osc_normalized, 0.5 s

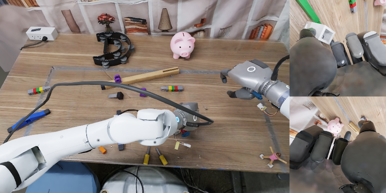R 504 -272 238, 35 -3 -94, -91 -26 -33, 28, tips -37 -146 233, -36 -182 233, -9 -140 134, 11 -142 126, 27 -153 114. L 433 -123 101, 45 24 -86, 47 -88 0, 45, tips -44 142 229, -43 196 230, -13 148 138, 9 151 137, 24 157 119. Camera 111 -3 786, 53 2 -85, 3 -100 0

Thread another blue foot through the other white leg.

[0.000, 0.000, 0.000, 0.000, 0.000, 0.000, 0.38, 0.000, 0.000, 0.000, 0.000, 0.000, 0.000, 0.000, 0.000, 0.000, 0.000, 0.000, 0.000, 0.000, 0.000, 0.000, 0.020, 0.014, -0.044, -0.004, 0.008, 0.002, 0.28, 0.013, 0.024, -0.006, 0.010, -0.028, -0.004, 0.000, 0.000, 0.000, 0.000, 0.000, 0.000, 0.000, 0.000, 0.000]
